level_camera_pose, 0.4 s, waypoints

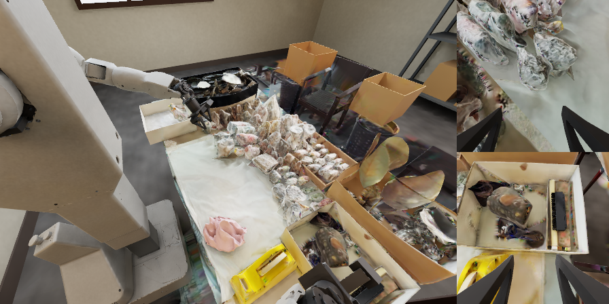R 249 529 69, 59 75 31, 46 0 -89, 49. L -113 584 771, 55 81 -21, -34 -1 -94, 70. Camera 721, 0 72 69, 100 0 0
R562632267559575531546500411049 L472646443555581479466499406070

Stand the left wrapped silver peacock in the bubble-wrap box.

L474646441554581479466499406072
